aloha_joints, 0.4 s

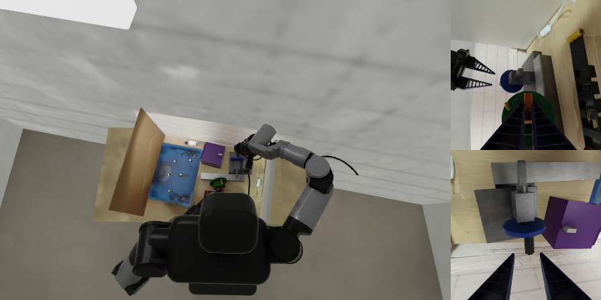R joints 88 -166 -89 -90 82 -54 -32, 428 -93 155, 2 23 -97, 4 97 23, 37. L joints 24 32 -42 -119 -31 0 138, 234 4 108, 66 -68 -31, -35 9 -93, 11. Camera 66 -12 1362, 30 0 -95, 2 -100 1
[0.417, 0.565, -0.736, -2.077, -0.536, 0.003, 2.414, 0.11, 1.544, -2.896, -1.559, -1.578, 1.437, -0.947, -0.556, 0.36]

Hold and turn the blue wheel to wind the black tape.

[0.255, 0.562, -0.868, -2.020, -0.621, 0.073, 2.505, 0.00, 1.544, -2.896, -1.559, -1.578, 1.437, -0.947, -0.556, 0.35]
